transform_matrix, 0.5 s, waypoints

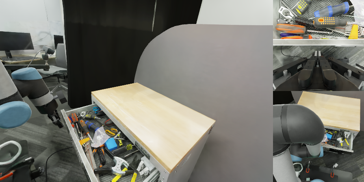R 340 225 -51, 24 1 -97, 2 -100 0, 1. Camera 316 -367 383, 61 68 -40, 77 -63 9
matrix: 0.970 0.018 0.242 0.340 0.018 -1.000 0.006 0.225 0.242 -0.001 -0.970 -0.051; gripper: 0.001

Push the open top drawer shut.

matrix: 0.971 0.016 0.240 0.350 0.016 -1.000 0.002 0.225 0.240 0.002 -0.971 -0.072; gripper: 0.000
